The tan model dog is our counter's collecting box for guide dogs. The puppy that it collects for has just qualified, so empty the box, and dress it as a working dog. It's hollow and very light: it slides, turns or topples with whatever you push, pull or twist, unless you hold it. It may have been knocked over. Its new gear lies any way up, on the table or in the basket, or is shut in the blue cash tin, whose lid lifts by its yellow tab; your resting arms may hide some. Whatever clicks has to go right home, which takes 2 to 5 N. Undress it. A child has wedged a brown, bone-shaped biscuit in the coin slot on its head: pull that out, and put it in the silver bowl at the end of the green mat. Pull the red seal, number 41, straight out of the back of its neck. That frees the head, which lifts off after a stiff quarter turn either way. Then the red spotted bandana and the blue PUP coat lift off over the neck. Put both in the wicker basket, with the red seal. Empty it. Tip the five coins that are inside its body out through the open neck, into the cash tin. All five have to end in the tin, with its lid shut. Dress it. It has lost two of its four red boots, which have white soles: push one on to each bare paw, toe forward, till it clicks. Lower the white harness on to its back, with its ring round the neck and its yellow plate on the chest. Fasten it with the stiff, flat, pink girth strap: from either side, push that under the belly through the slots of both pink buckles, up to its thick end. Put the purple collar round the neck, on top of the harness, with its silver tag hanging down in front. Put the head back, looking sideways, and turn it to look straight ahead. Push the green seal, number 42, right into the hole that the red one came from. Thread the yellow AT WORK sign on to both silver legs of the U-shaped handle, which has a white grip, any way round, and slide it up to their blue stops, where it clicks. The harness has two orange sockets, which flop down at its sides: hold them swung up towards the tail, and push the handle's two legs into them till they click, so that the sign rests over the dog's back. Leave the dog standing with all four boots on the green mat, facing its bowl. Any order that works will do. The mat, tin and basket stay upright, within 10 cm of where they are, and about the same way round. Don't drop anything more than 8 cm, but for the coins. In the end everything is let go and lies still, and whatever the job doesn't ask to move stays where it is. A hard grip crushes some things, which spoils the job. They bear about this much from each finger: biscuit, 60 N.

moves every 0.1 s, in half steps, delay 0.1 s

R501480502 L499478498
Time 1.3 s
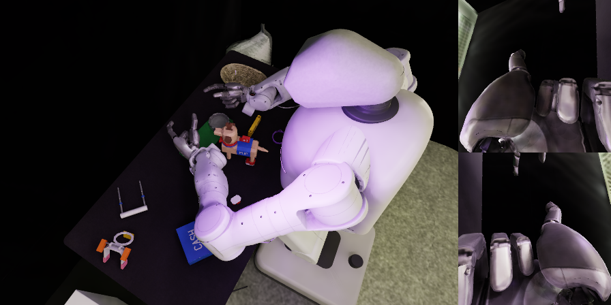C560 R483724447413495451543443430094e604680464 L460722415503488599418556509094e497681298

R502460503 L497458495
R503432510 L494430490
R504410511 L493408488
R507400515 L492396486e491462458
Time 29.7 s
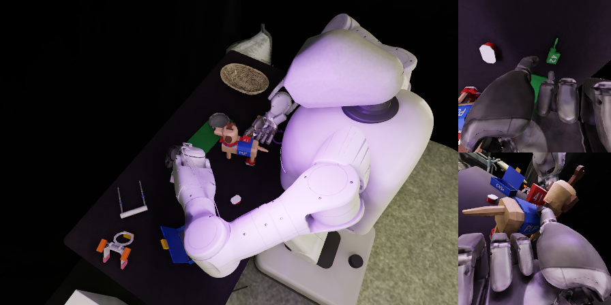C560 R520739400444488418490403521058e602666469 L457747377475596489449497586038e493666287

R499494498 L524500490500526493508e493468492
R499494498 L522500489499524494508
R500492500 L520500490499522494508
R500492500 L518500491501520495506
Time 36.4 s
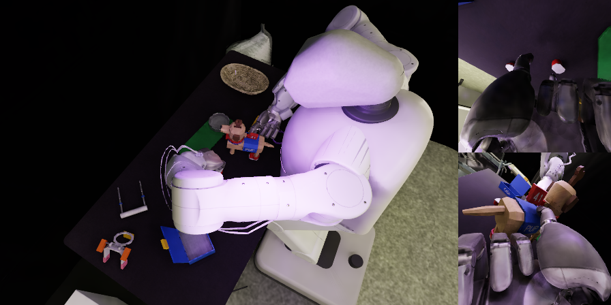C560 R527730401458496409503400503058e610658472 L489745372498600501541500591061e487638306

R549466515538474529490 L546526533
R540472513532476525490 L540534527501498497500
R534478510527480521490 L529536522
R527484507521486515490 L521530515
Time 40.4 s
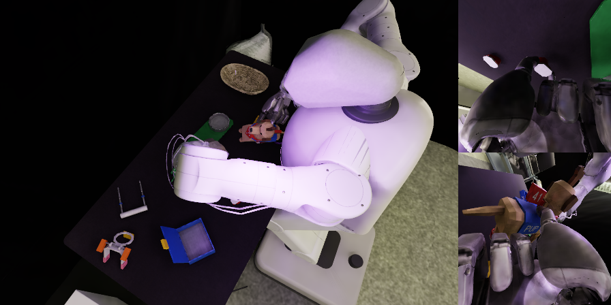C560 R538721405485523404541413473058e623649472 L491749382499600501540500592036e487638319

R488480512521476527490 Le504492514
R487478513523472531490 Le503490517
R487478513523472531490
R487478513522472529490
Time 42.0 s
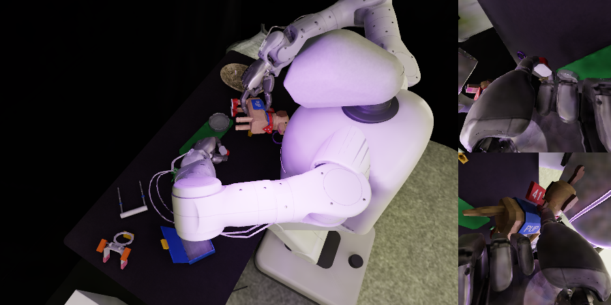C560 R526702417514587452599489509058e614635472 L495736392553580528445507583036e487644301

R485476514530470519490 L508478516488458453490
R487476513530470519490 L508478516487460452490
R487478513530472519490 L508478516485464451490
R485478514532472518490 L508480516485466451490
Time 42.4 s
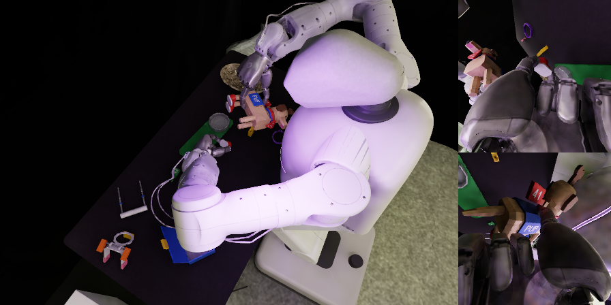C560 R523697420508597477595499530058e611630471 L497731395569560540431539562036e487646297

R484476512534472517490 L509480518485468448490
R486476511534472517490 L510478517483470445490
R486476511534472517490 L510478517482474446490
R485476514535474516490 L510478517482476446490
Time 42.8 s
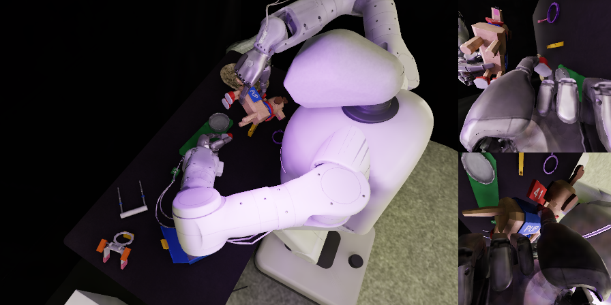C560 R520692423498600504586500550058e608624469 L499725399579534551443571540036e487647296

R485476514537474515490 L510478520481478444490
R487476513537474515490 L510480520479482442490
R486476511537476515490 L511480519481482441490
R486478511536478513490 L513478518482482443490
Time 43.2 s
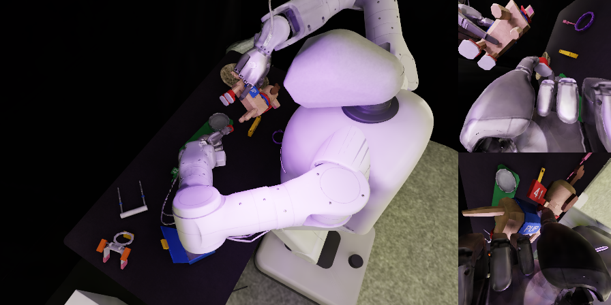C560 R517687426483594530575493566058e606617466 L501719403579506561476594522036e487649298

R487478513538478512490 L512478521481484441490
R485476514539478514490 L512478521483484440490
R485476514539480514490e493450469 L515476521486482441490
R487478513539482514490e493446465 L515476521486482441490
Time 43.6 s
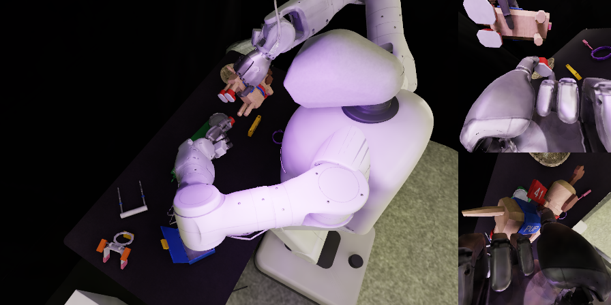C560 R514682429468579552565479573058e604610462 L503713408566479572519598511036e487652299

R487480510533486513490 L514478520490482448490
R491484508527488510490 L513480518491480454490e500500507
R491488508521492508490 L511486514493482465490e498494508
R491490505517494506490e494470474 L510492513497488476490
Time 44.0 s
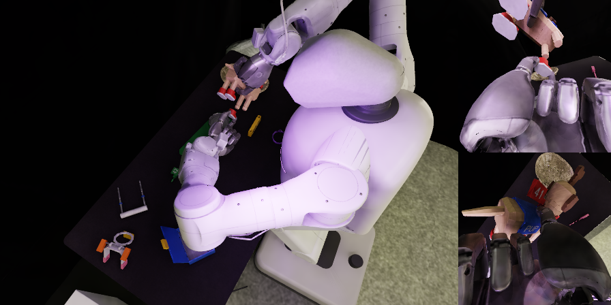C560 R512679431457564564560467573058e603603456 L505707412545463581549586512036e487653300

R495494503509496504490e497476479 L506500506497494488490
R497496499 L504504500
L503506501
L503506501
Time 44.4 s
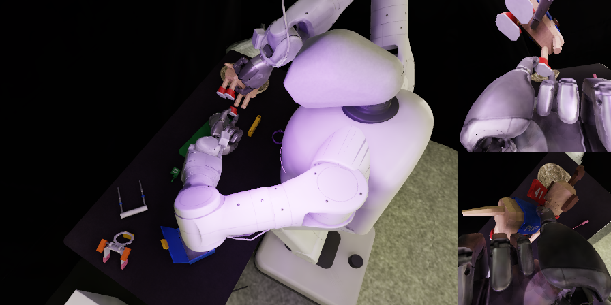C560 R512678431455560566559465573058e603600454 L505707412541461582553584514036e487653300

L504506500
L504506500
L503504501
hold
hold
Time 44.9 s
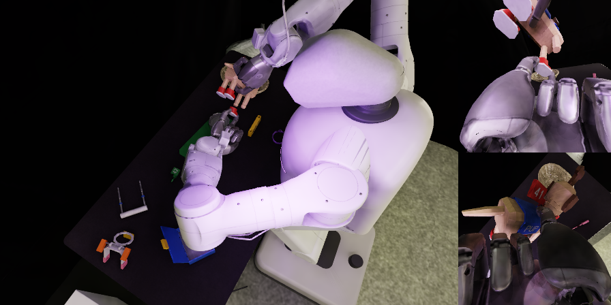C560 R512678431455560566559465573058e603600454 L506707412541461583553584513036e487653300

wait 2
L502500503
L503498505
L503496505501502502490
L503496505
L503496505
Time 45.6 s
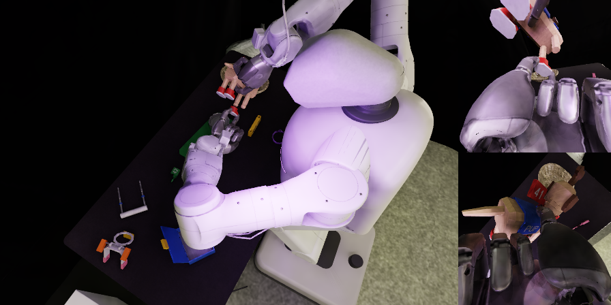C560 R512678431455560566559465573058e603600454 L506707413542462582553584512036e487653301

L503496505e498484515
L502496508e497482518
L504496507
L503496505
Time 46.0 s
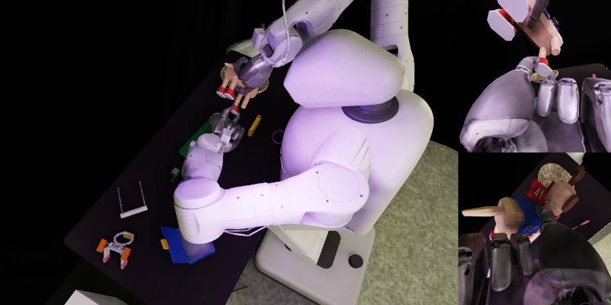C560 R512678431455560566559465573058e603600454 L507706415542462582553584512036e486651303

L503498505
L501498506
L501498506
L504498507e498486515
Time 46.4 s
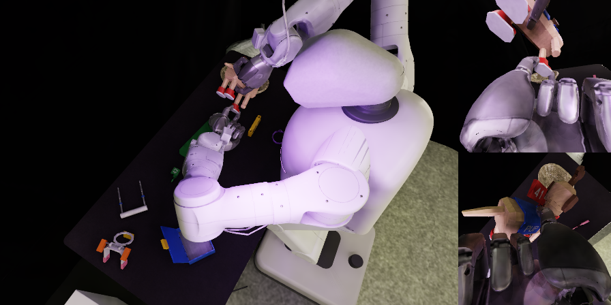C560 R512678431455560566559465573058e603600454 L507706416542461582553584512036e486650304

L504496507e499484517
L503496505
L503498505
L504498507
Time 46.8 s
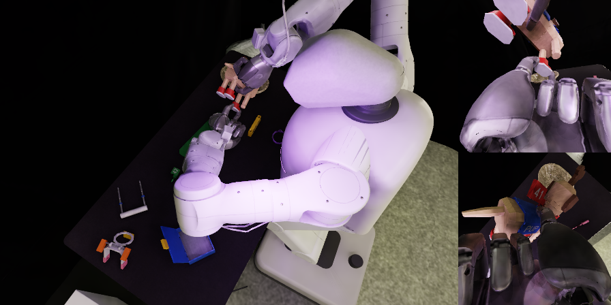C560 R512678431455560566559465573058e603600454 L508705417542461582553584512036e486649306

L504496507
L503498505
L503498505
L504498507e499488514
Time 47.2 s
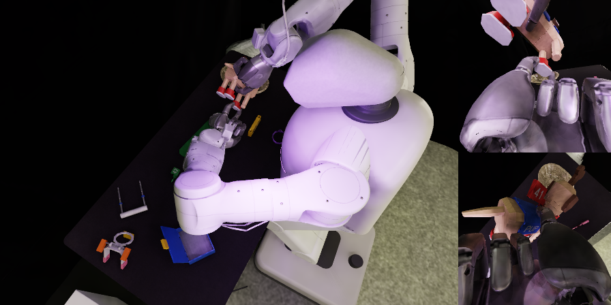C560 R512678431455560566559465573058e603600454 L509705418542461582553584512036e486648307

L503498505e499486514
L504498502
L505496504
L503496505
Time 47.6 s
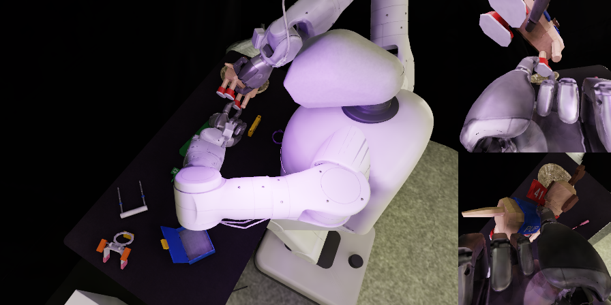C560 R512678431455560566559465573058e603600454 L509705419541462583553584512036e486647309

L505496504
L500500500
hold
hold
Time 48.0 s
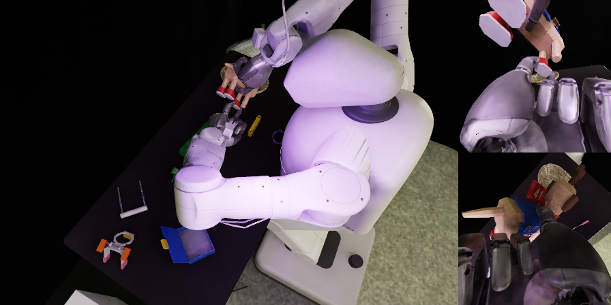C560 R512678431455560566559465573058e603600454 L509705419542462583553584512036e486647309

hold
hold
L503500501500500500522
L503500501500500500522
L501498502500500500513
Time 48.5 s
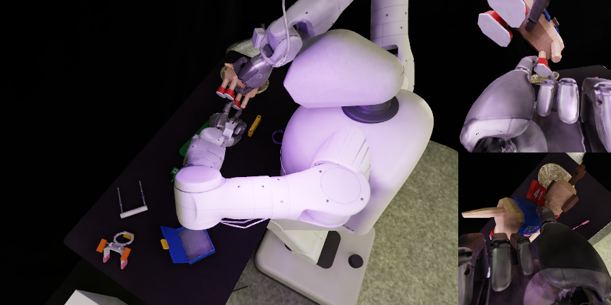C560 R512677431454560565559466573058e603600454 L509704419542462582553584512052e486647309

hold
hold
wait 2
L491508482
L482516466
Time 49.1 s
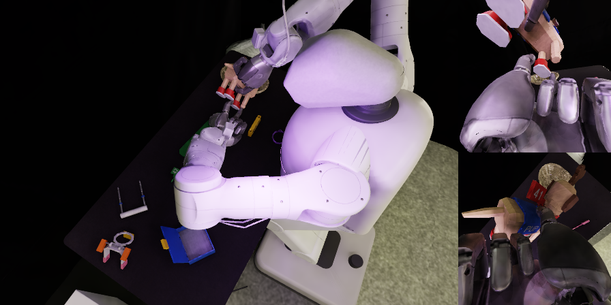C560 R512678431455560566559465573058e603600454 L508705418542462582553584512053e486647308

L485520455497496495500
L488518449494492490500
L496520439487482478500
L504522432479474466500
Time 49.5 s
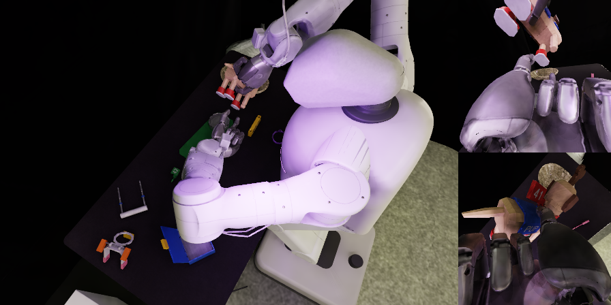C560 R512678431455560566559465573058e603600454 L506709407532463587560579512053e487648298

L505526430478472464500
L506530429478472464500
L505534430480472463500
L505534430480474463500
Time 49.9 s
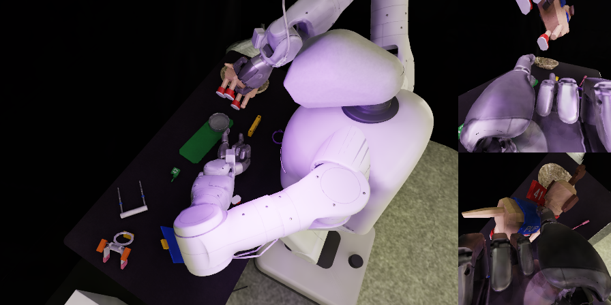C560 R512678431455560566559465573058e603600454 L508715392503473596577562515053e491648284

L506538429478474464505
L508540428478472464505
L509544429477472462505
L507544430480472463500
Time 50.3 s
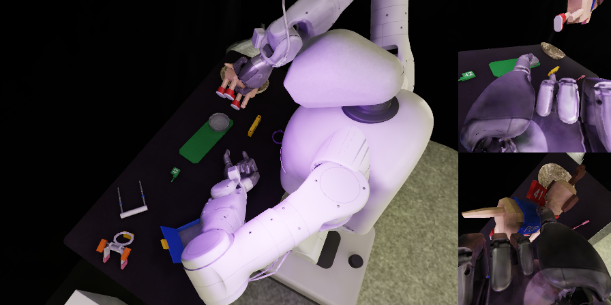C560 R512678431455560566559465573058e603600454 L510724376478493597588541523059e497649271

L506542436482474466500
L507542442482478469500
L507546438480476467500
L508552432481474465500
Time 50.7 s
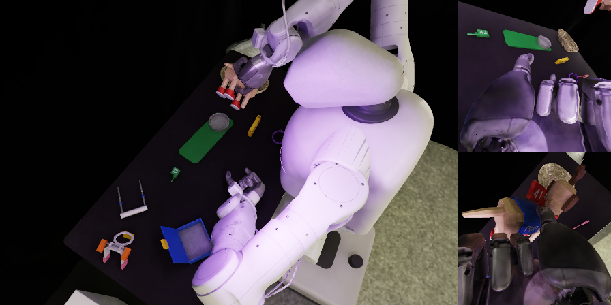C560 R512678431455560566559465573058e603600454 L511734362460514591591522536060e503650263

L511558428480472463500
L510562427477470462500
L506552440482476469500
L505542453487482475500
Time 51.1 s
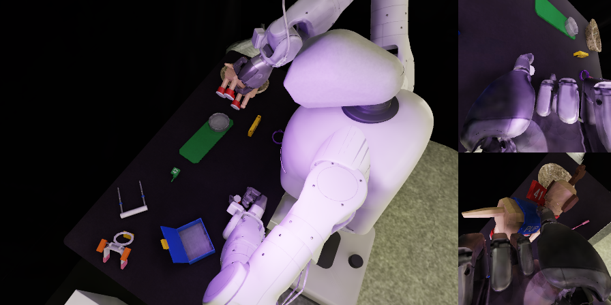C560 R512678431455560566559465573058e603600454 L513746348450539577585506552060e508650258

L504532465490488480500
L505526474492492486500
L502514487497494495500
L502502499
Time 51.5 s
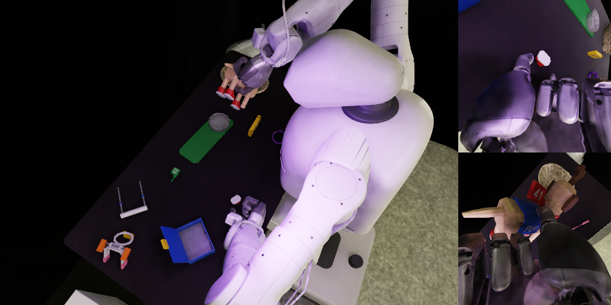C560 R512678431455560566559465573058e603600454 L513752342449549571581500558060e508651257

hold
hold
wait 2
L491508512
L483518526
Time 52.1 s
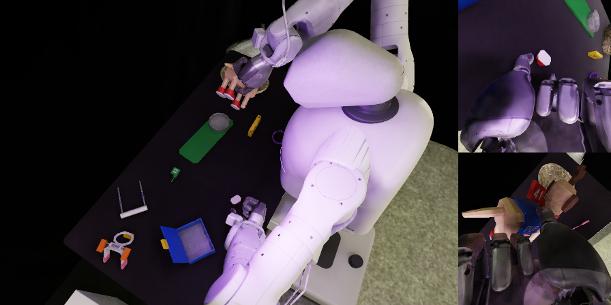C560 R512678431455560566559465573058e603600454 L513752343449549571581500559060e506652259

L484516528
L487514522
L490510515499500498490
L495506510499500498490
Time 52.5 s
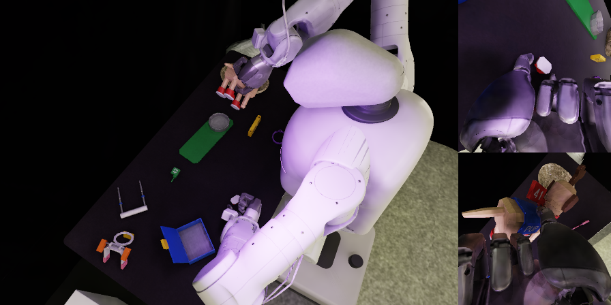C560 R512678431455560566559465573058e603600454 L510755348449549571581500559057e502654265

L496504505e503508498
Le506506494
L502500499500500500470
L502500499500500500469
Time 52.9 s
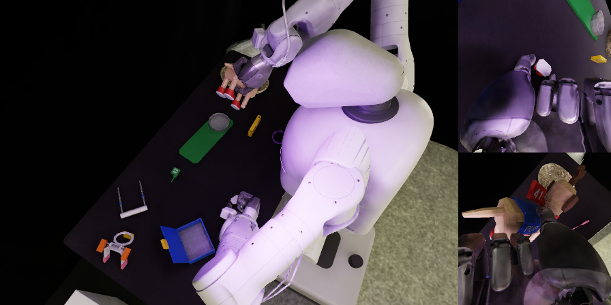C560 R512678431455560566559465573058e603600454 L509756349449549571581500559036e502655265

L500500500500500500487
L500500500500500500487
L500500500500500500487
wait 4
L500484500
L500468500
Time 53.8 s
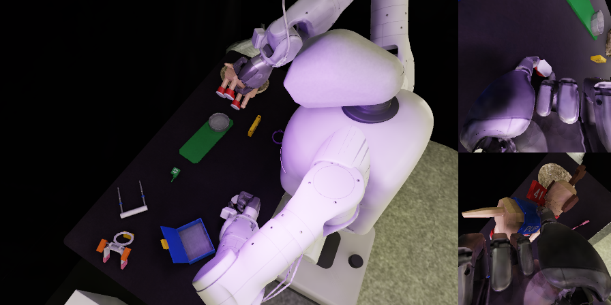C560 R512678431455560566559465573058e603600454 L509754349449549571581500558036e503654264

L499466498
L499468498
L500482500
L500496500
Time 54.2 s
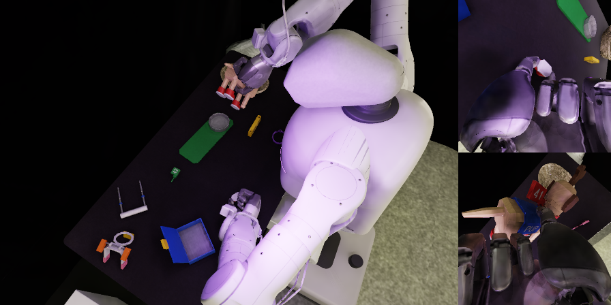C560 R512678431455560566559465573058e603600454 L509748349449549571581500559036e506651259

hold
hold
R500502500497502499490 L499496505501510513490
R502504499496504498490 L499492510499520526490
R502504499495506499490 L498488515498528536490
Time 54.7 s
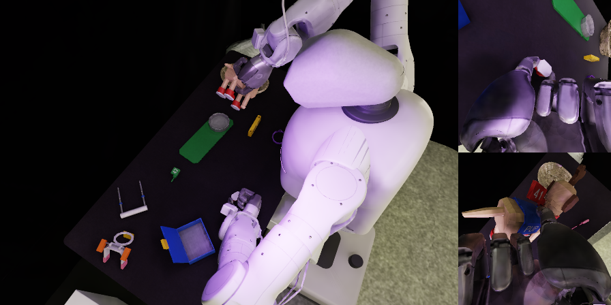C560 R512678431456562565560466572058e603600454 L509748350450544574585508552036e506651259

R502506499495508499490 L495486519497534546490
R500508500493508500490 L493484520499536549490
R502508499493508500490 L494484522500536551490
R502508499490512499490e496500500 L496484521501534553490
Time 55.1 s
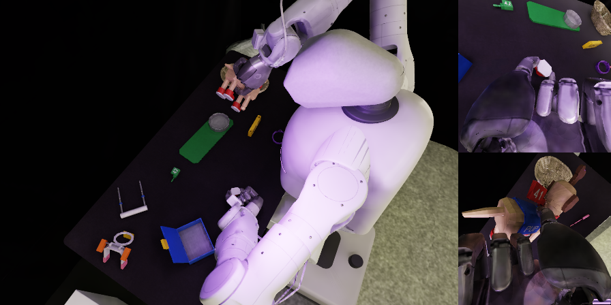C560 R513680431461565565564468570058e602601455 L508745354459528587587542528036e505650260

R501510497490512499490 L496484521501534553490
R502512499490512499490 L494484522503534552490
R503512498487514498490 L494484522503534552490
R503512498487514498490 L496484521503532552490
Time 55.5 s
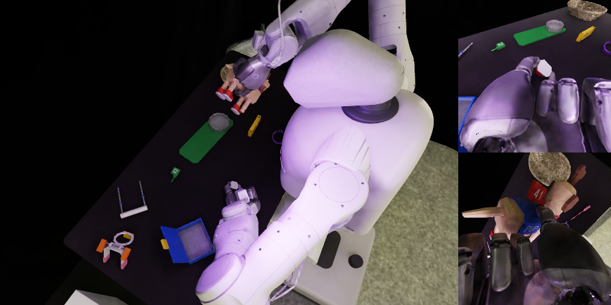C560 R513682430468571563570473566058e601603456 L507741358475512596567574508036e503649262

R501512497489514497490 L497484523506532552490
R501512497486516497490e494526517 L496484524506532552490
R503514498487514498490e498530520 L494484522506532552490e495504508
R506514499487514498490 L496484521506532552490e495504508
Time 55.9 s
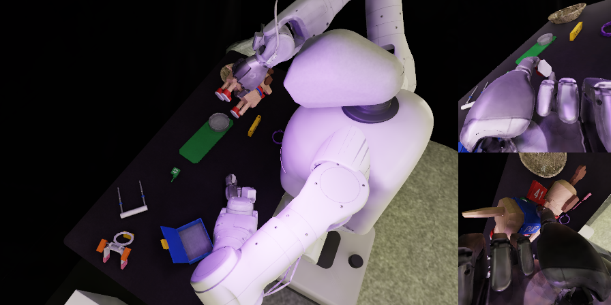C560 R514685430476577559576477561058e600606458 L506738363497502600533595499036e501649266

R503512498487516498490 L496484521506532552490
R501512497487516498490 L496484524507532554490
R502514496487514498490 L494484525509530553490
R503514498488514496490 L494482525507530551490
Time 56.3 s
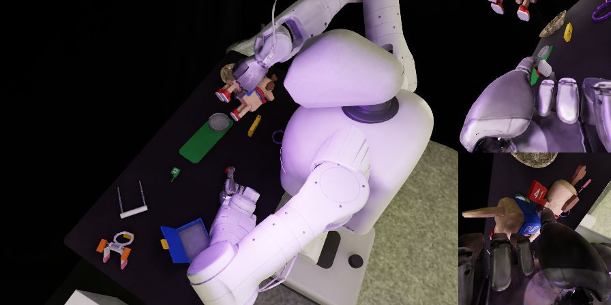C560 R515688429484583554582481554058e600609460 L504734368521500598491600501036e498649269

R502512499488514496490 L496482524506532552490
R502512499487514498490 L495482526507532554490
R503514498487516498490 L495482526507530554490
R503514498487516498490 L495480526507530554490e492496514
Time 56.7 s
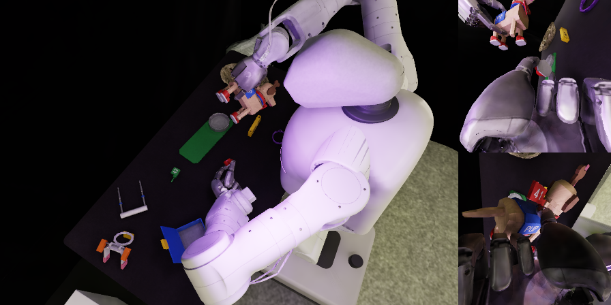C560 R516691429492588547587484546058e600612462 L503730374542509590453587513036e495647274

R503512498487514498490 L495480526507530554490e494496513
R503512498487514498490 L494482525507530554490
R502512499487516498490 L493480527507530554490
R502514499489516497490 L494480529507528554490
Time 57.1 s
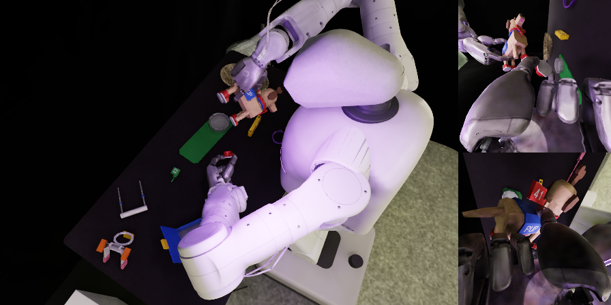C560 R517694428498592539592486537058e600615464 L502726379555526580427560531036e493645278

R503514498489514497490 L494478529507528554490
R503512498487514498490 L494478529507528554490e492490519
R502510499489514497490 L492478530508528556490e494492517
R502510499490512499490 L492478530510528555490
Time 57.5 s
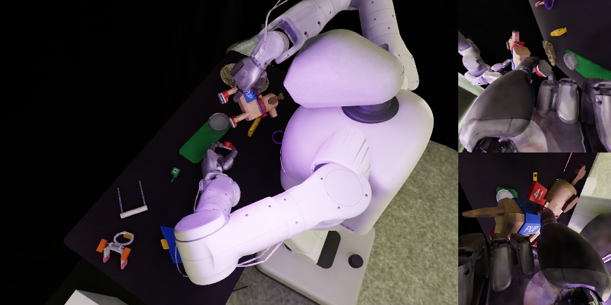C560 R517696428504595532595487529058e600618465 L500721386556545570417524551036e491641284

R501510497490510499490 L493478532510530555490
R501508497492508498490 L493478532511530554490
R502506499493508500490 L493476532513530553490
R502506499493508500490 L493476532513530553490e496490524
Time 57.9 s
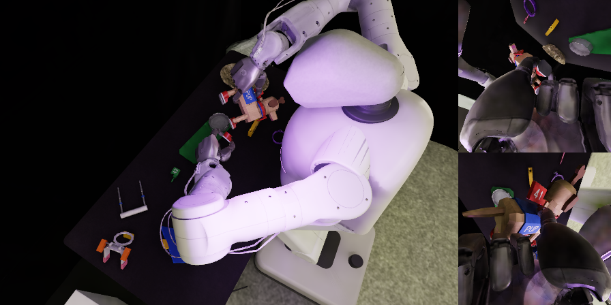C560 R518698428506596526597487523058e600620466 L499716393548562562429485569036e489637292

R501506497493508500490 L493476532515530552490e497496518
R499506498495508499490 L491480528515528545490
R500506500495506499490 L493480527513528541490
R502504499496506500490 L496484521510522532490
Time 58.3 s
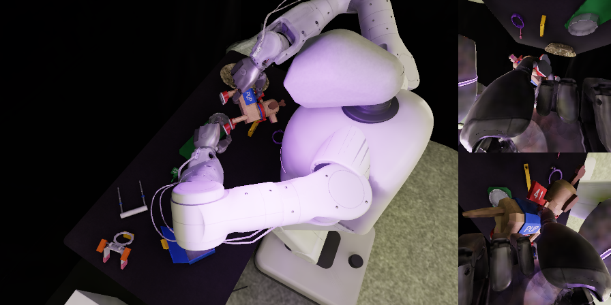C560 R518700427509597521597487519058e601621467 L497711399538571560457456579036e488635296

R501504497496506500490 L498490515507516524490e499514494
R499502498 L500496507504508511490e500520484
hold
hold
